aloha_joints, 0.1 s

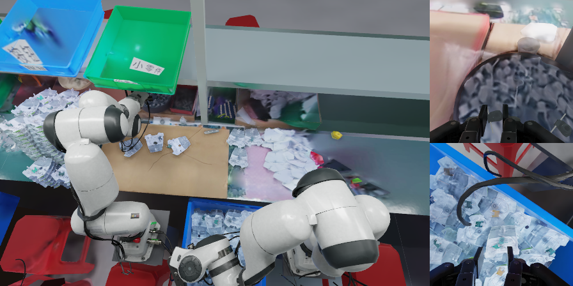R joints 58 16 44 -138 -21 147 -3, -120 91 67, 1 0 -100, 85 53 0, 35. L joints 7 31 5 -133 12 211 -10, 674 480 105, 74 6 -67, 10 -99 3, 24. Camera -49 31 1155, 40 3 -91, 8 -100 0
[0.114, 0.538, 0.086, -2.320, 0.202, 3.691, -0.170, 0.26, 1.007, 0.282, 0.773, -2.412, -0.369, 2.570, -0.052, 0.39]

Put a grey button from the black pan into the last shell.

[0.120, 0.503, 0.085, -2.343, 0.210, 3.666, -0.143, 0.00, 1.007, 0.282, 0.773, -2.412, -0.369, 2.570, -0.052, 0.39]
